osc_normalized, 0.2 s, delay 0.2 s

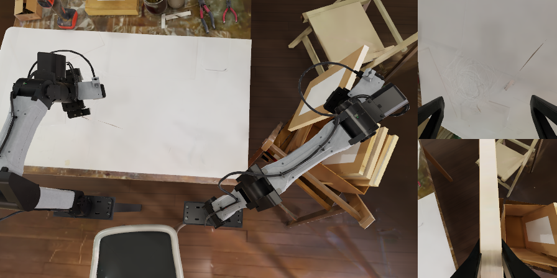R 345 -570 305, 66 -16 -73, -40 -90 -17, 16. L 361 218 185, 36 -1 -93, -91 -24 -35, 98. Camera 20 -223 1039, 24 2 -97, 6 -100 -1

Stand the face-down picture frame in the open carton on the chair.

[-0.033, -0.042, -0.043, -0.042, 0.056, -0.008, 1.00, 0.000, 0.000, 0.000, 0.000, 0.000, 0.000, -1.00]
